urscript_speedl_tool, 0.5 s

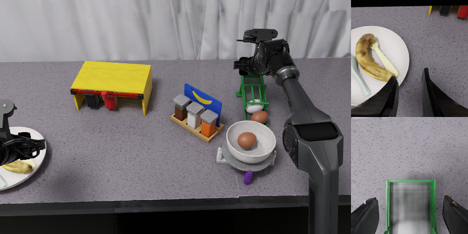R 249 600 839, 3 74 67, 100 0 -4, 66. L -339 541 482, -11 66 74, 99 0 14, 30. Camera 726, 0 69 72, 100 0 0

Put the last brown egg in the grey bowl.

speedl(in_tool([-0.001, 0.000, -0.008, 0.00, 0.00, 0.00]), a=5) # right
rq_move(87) # right
speedl(in_tool([0.000, 0.000, 0.000, 0.00, 0.00, 0.00]), a=5) # left
rq_move(177) # left
